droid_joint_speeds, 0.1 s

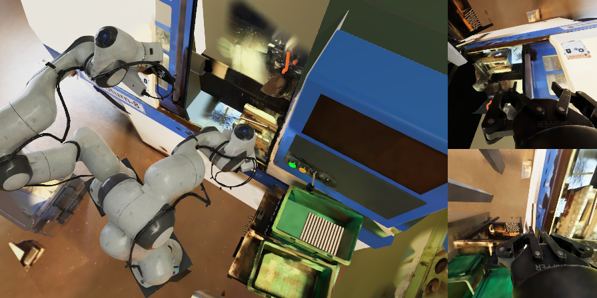R joints -10 -5 22 -140 5 138 68, 472 -101 183, 2 4 -100, 87 49 4, 11. L joints 5 -52 3 -143 4 117 -7, 380 273 477, 43 7 -90, -21 98 -2, 88. Camera 135 -458 1417, 24 34 -91, 82 -58 0

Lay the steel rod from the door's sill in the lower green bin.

[-0.04, -0.01, 0.03, 0.00, 0.01, -0.01, -0.02, 1.00, 0.00, 0.00, 0.00, 0.00, 0.00, 0.00, 0.00, 0.00]
